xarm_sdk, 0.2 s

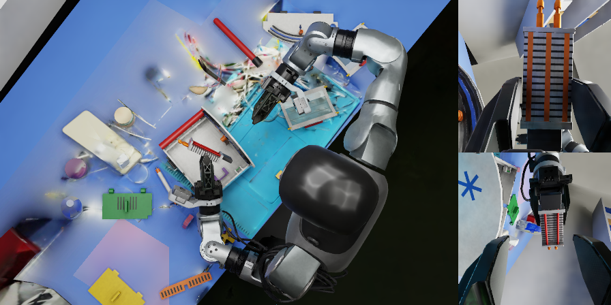R 227 -101 172, 8 94 -34, -19 35 92, 50. L 272 31 160, 55 -73 40, -32 26 91, 38. Camera 130 154 1206, 10 -15 -98, -84 -55 0
right.set_servo_cartesian([226.9, -100.8, 172.1, 110.2, 12.0, 179.5])
right.set_gripper_position(523)
left.set_servo_cartesian([271.6, 31.3, 160.2, 66.1, -5.0, 39.0])
left.set_gripper_position(394)

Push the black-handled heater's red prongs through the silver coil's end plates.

right.set_servo_cartesian([226.8, -100.6, 172.2, 110.2, 12.0, 179.6])
right.set_gripper_position(526)
left.set_servo_cartesian([256.6, 21.2, 163.6, 65.9, -10.8, 34.2])
left.set_gripper_position(0)
